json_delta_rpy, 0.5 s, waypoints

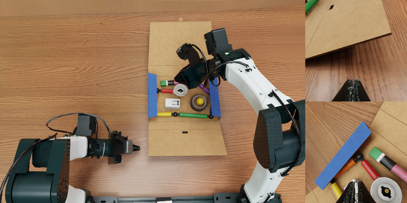R 398 -55 115, 14 67 -73, 65 -62 -44, 0. L 184 92 28, 2 -91 -42, -100 0 -5, 0. Camera 20 33 895, 36 0 -93, -3 -100 -1

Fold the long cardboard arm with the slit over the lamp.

{"right": {"position": {"x": 25.0, "y": 67.9, "z": -1.9}, "rotation": {"roll": -10.0, "pitch": 8.3, "yaw": -11.8}}, "left": {"position": {"x": -2.7, "y": -5.8, "z": -2.7}, "rotation": {"roll": 0.2, "pitch": 1.9, "yaw": 0.2}}}
